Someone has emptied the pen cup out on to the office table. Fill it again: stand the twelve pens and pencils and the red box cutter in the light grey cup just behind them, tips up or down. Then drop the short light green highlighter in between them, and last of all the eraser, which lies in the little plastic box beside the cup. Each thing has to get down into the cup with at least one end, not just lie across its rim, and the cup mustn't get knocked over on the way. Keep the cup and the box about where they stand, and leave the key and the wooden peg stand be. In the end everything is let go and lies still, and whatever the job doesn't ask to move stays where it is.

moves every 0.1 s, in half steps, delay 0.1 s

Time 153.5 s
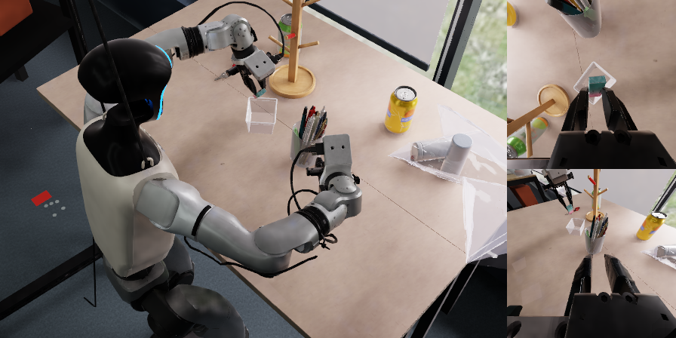C550 R539725441489539591599500512018e510699369 L504735502534593484421519442018e449696487

L518466471461480472490
L518464471461480472490
L516464469462480471490
L516462472462480471490
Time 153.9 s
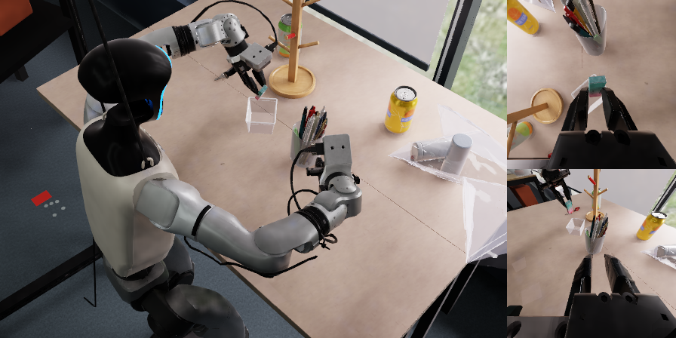C550 R539725441489539591599500512018e510699369 L505732499549582472432515428018e444697489

L518460471462480471490
L518458471462480471490
L516458472462480471490
L516456472462480471490
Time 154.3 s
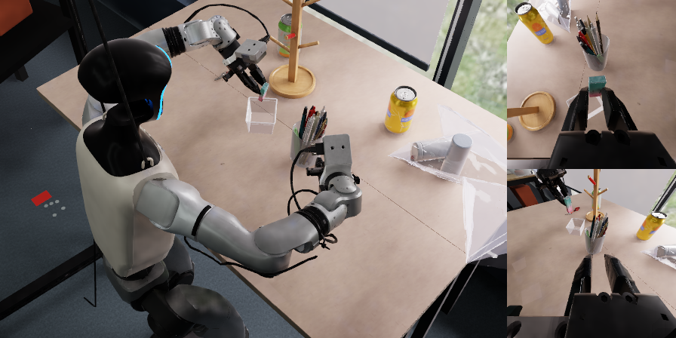C550 R539725441489539591599500512018e510699369 L506730496564569465445508417018e439700490

L516454472463480469490
L514460478474488478490
L512466484487496485490
L510476490495500491490
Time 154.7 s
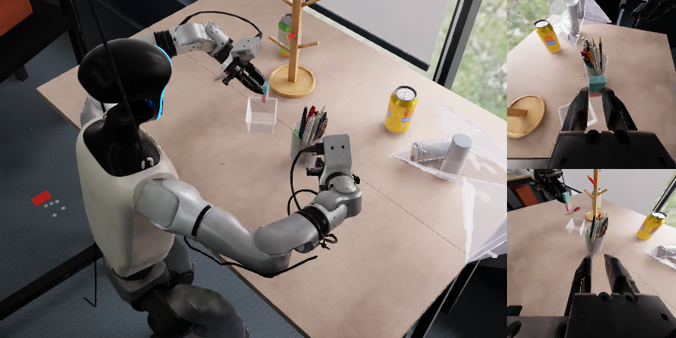C550 R539725441489539591599500512018e510699369 L507727493575555463456499410018e434702491

L507478490496502492490
L506480492496502492490
L506480492496502492490
L505484494498502493490
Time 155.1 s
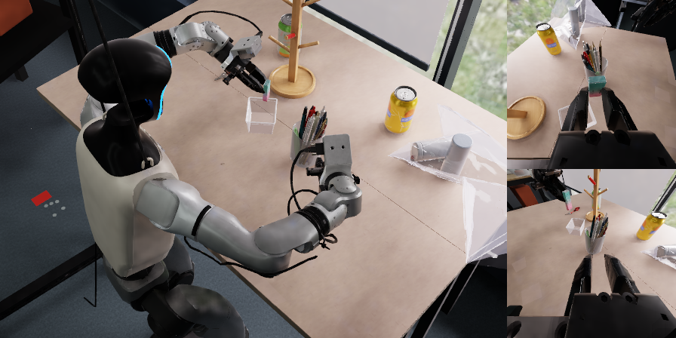C550 R539725441489539591599500512018e510699369 L508726493576553462456499410018e434702491

L504492495
L501496498
hold
hold
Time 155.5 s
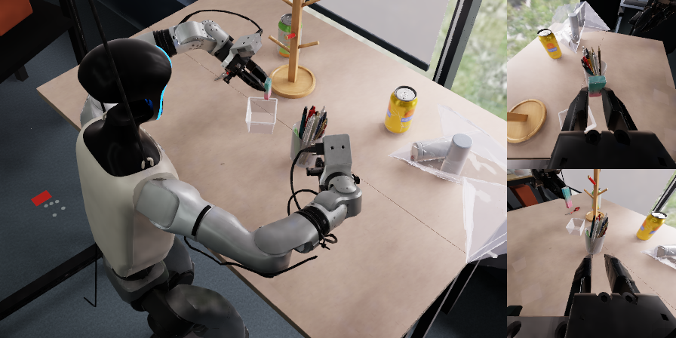C550 R539725441489539591599500512018e510699369 L508724492577551461455500411018e434702491

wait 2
L509502492499486502490
L518500486499474504490
L521500479498466506490
L523500480500464507490
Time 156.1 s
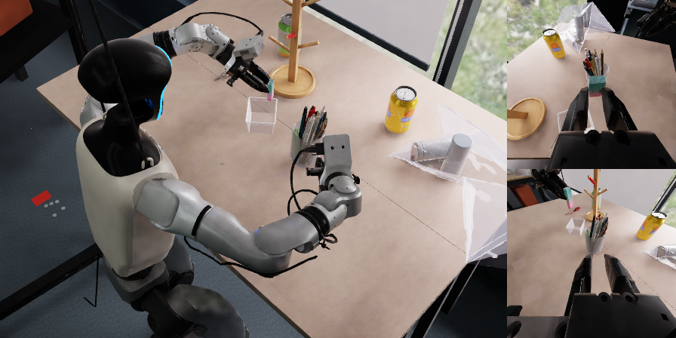C550 R539725441489539591599500512018e510699369 L510724491580552469464499407018e435703491

L521498479500462507490
L522500481498460509490
L522498481498460509490
L520498480498460509490
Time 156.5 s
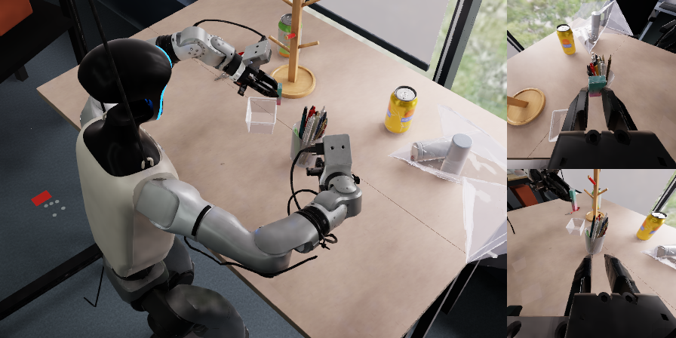C550 R539725441489539591599500512018e510699369 L515724487583555488487498401018e438705490

L519496482501460508490
L521492483502460507490
L521494483502462507490
L521496486500460507490
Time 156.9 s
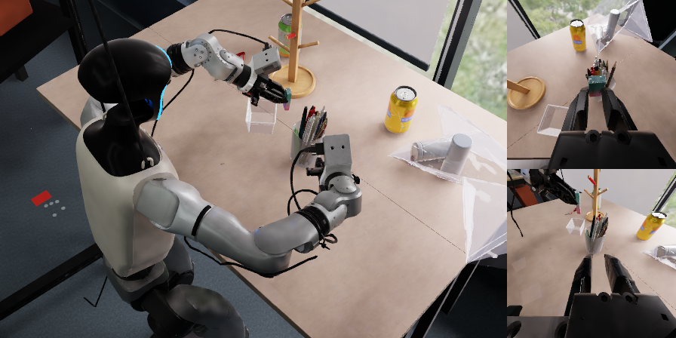C550 R539725441489539591599500512018e510699369 L519724482581558507511498401018e447709486

L523498487500460507490e557522458
L523498487501460506490e559522452
L521498489502460507490
L518500496504458508490
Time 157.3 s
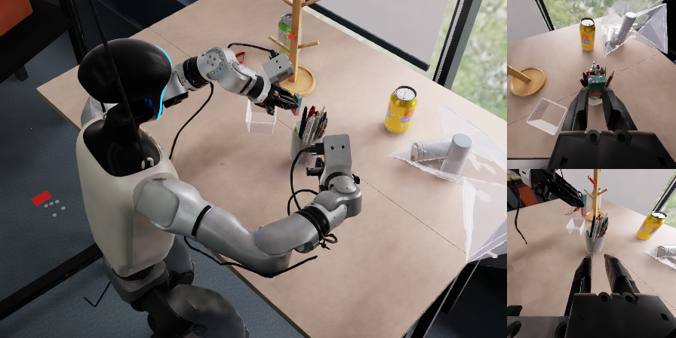C550 R539725441489539591599500512018e510699369 L523723478575561524533497406018e457712479

L520502490502462507490
L519510489504464508490
L519514492505466506490e536502450
L519512492508466506490e535498448
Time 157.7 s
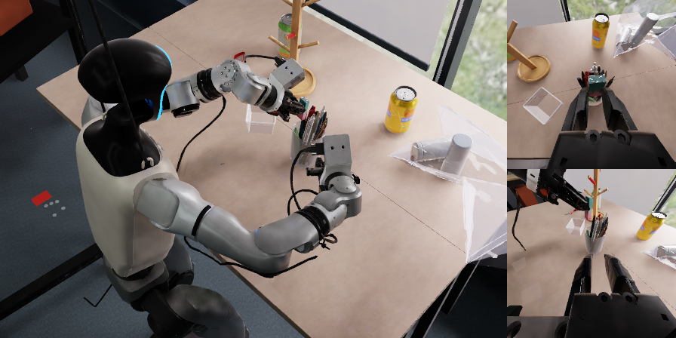C550 R539725441489539591599500512018e510699369 L527724475565565539553497415018e464712472

L514526498508476503507
L509542505509486502500
L505552504508496499500
L502552497508500499500
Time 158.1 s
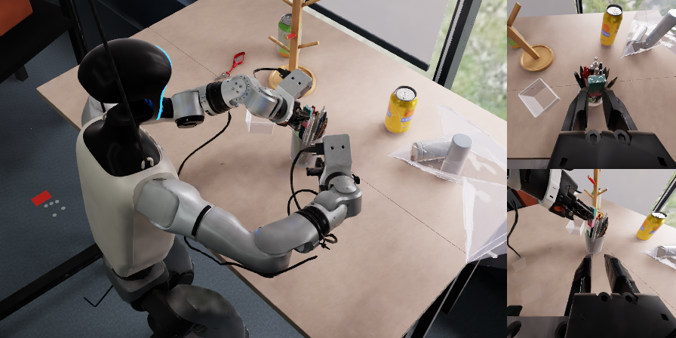C550 R539725441489539591599500512018e510699369 L529730474558567547564499423018e466714467

L502542497508502499500
L504532495510504497500
L505520494508504499500
L504512495508504499500
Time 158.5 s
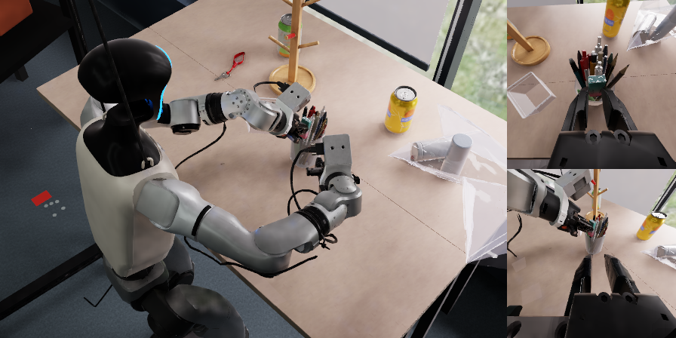C550 R539725441489539591599500512018e510699369 L529739474557567548564499424018e465719466

L504502495508504499514
L504502495507504500511
L504484498507502500506
L506472499506502499500
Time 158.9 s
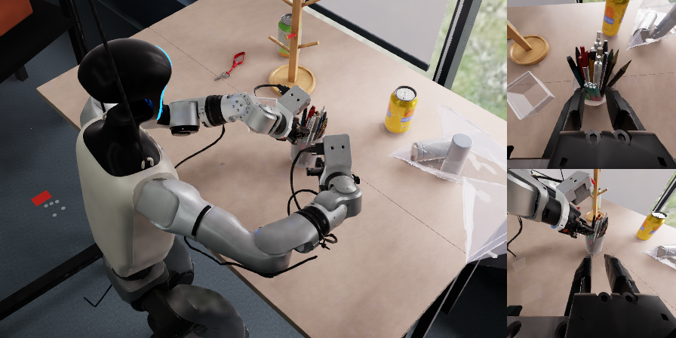C550 R539725441489539591599500512018e510699369 L529740474558566548564500423028e464719466

L497454498506518495500
L486446495506534492500
L472446501507546488500
L464456498504552488500
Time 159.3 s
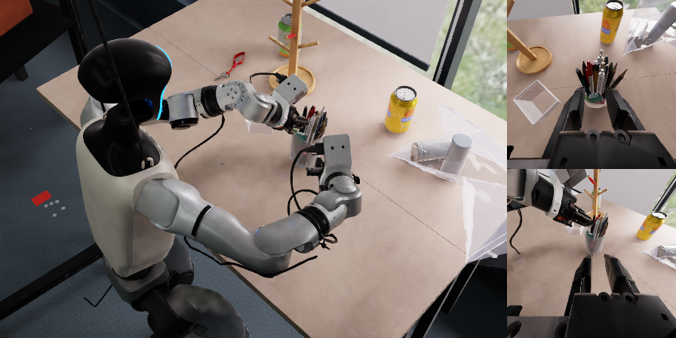C550 R539725441489539591599500512018e510699369 L527733476564563544557499418028e462718470

L458468503504552488500
L456472504504552488500e443508544
L455480509504552488500e437508540
L455482516505550486500
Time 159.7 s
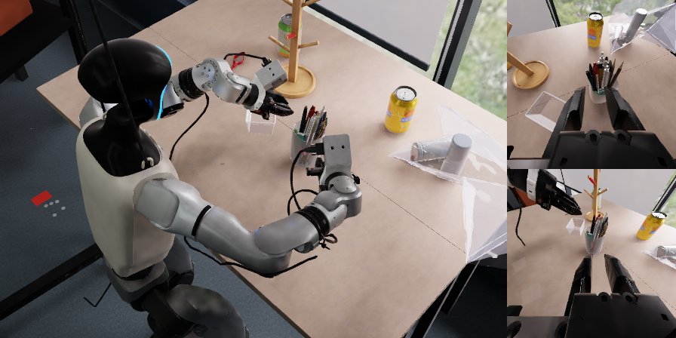C550 R539725441489539591599500512018e510699369 L519728479578558524532496405028e451718480

L451486528507546488500
L452490526505546486500
L452494526504546488500
L455494529505546486500
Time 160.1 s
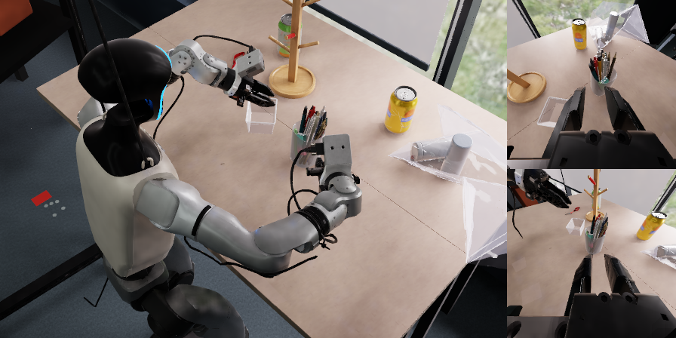C550 R539725441489539591599500512018e510699369 L510727485585552501504495400028e437717487

L459496527505542486500
L464502523506536489500
L471504521503530492500
L483502515504518495500
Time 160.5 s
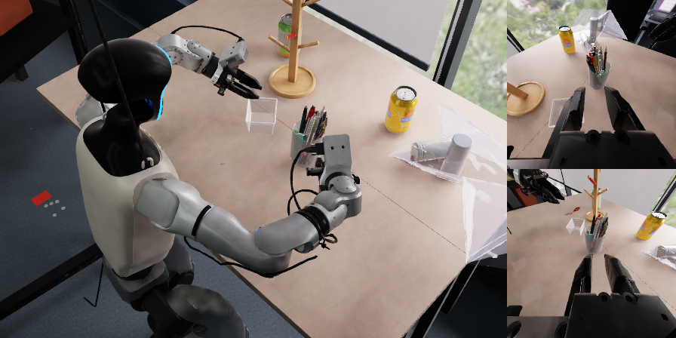C550 R539725441489539591599500512018e510699369 L503726489587545480480496402028e425713489

L485506516504514498500
L483508515503512500500
L483510519503512500500
L483510515503512500500
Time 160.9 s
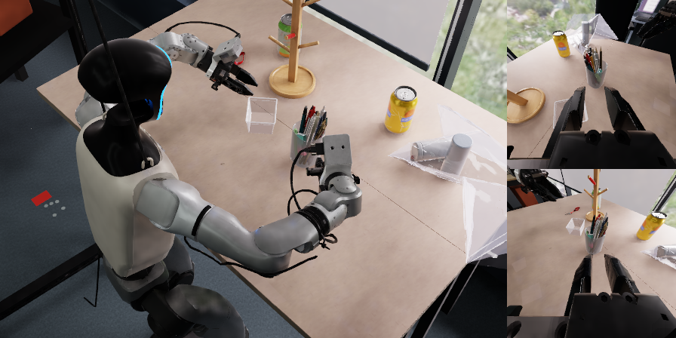C550 R539725441489539591599500512018e510699369 L501725491586543471470497405028e423712490

L483510515503510500500
L482510517503510500500
L485508516503508500500
L490508513
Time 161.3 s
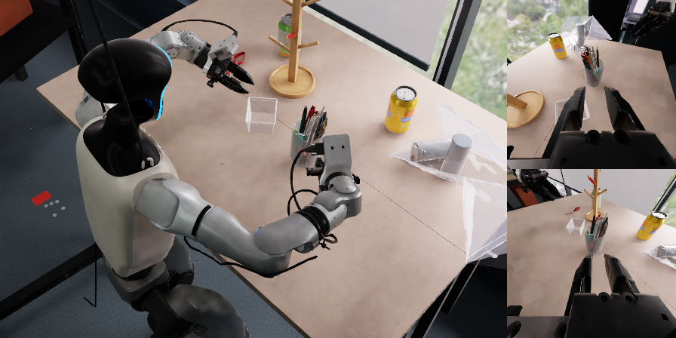C550 R539725441489539591599500512018e510699369 L499725493585540465463498407028e422711489

L493510510
L494510505
L495510506
L496510505
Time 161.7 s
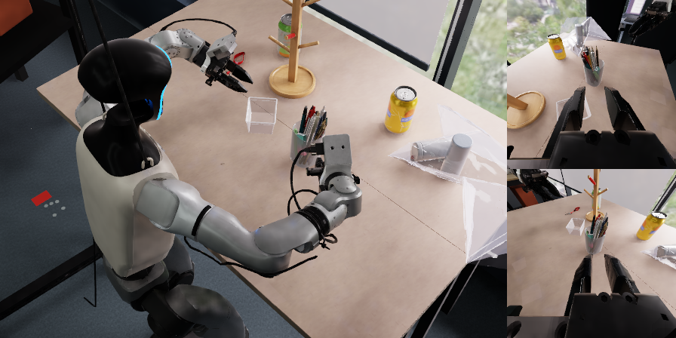C550 R539725441489539591599500512018e510699369 L498725494584540464461499408028e422711489

L496508505
L498506503
L498504503
L499504502
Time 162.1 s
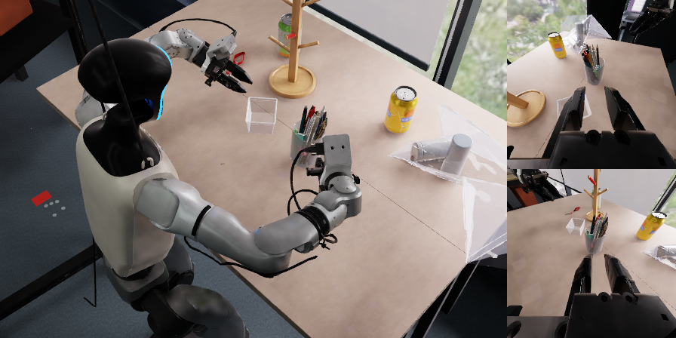C550 R539725441489539591599500512018e510699369 L498726494584541465461499408028e422711489

hold
hold
hold
hold
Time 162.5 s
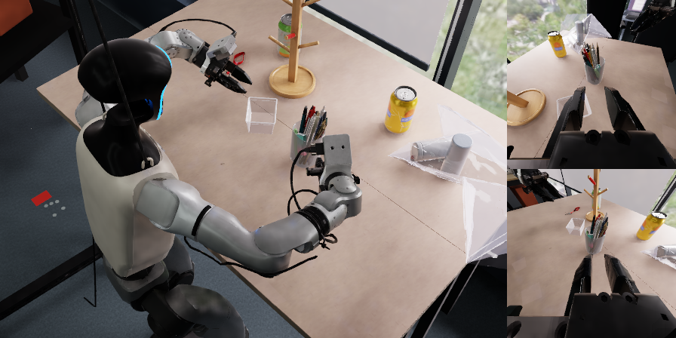C550 R539725441489539591599500512018e510699369 L497726494584542465462499408028e421711489

hold
hold
hold
hold
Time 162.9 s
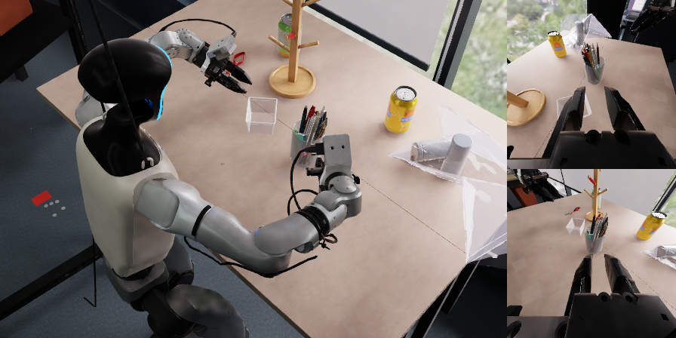C550 R539725441489539591599500512018e510699369 L497726494584542465462499408028e421711489

hold
hold
hold
hold
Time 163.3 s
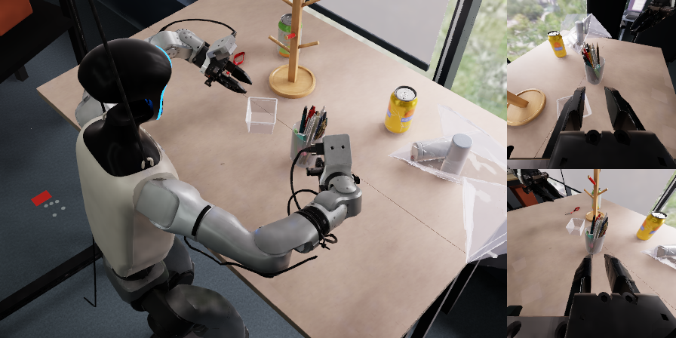C550 R539725441489539591599500512018e510699369 L497726494584542465462499408028e421711489

hold
hold
hold
hold
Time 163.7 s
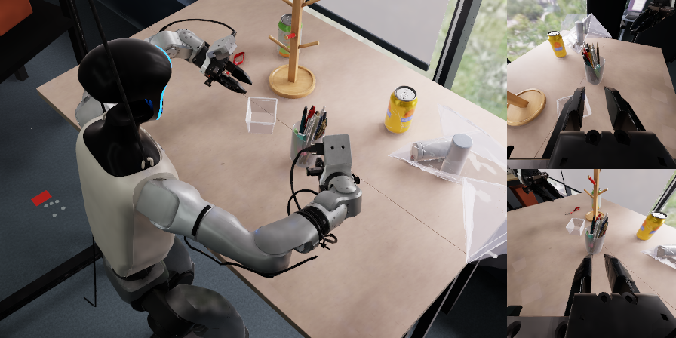C550 R539725441489539591599500512018e510699369 L497726494584542465462499408028e421711489

done
